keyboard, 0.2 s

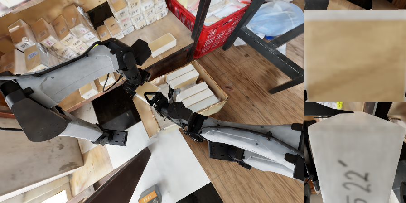R -73 447 153, -75 29 59, 22 96 -18, 98. L -132 461 231, -2 100 2, 62 0 79, 84. Camera 567, -14 94 30, 99 15 0

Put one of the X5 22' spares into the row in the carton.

R> a4 f2 w3 L> x26
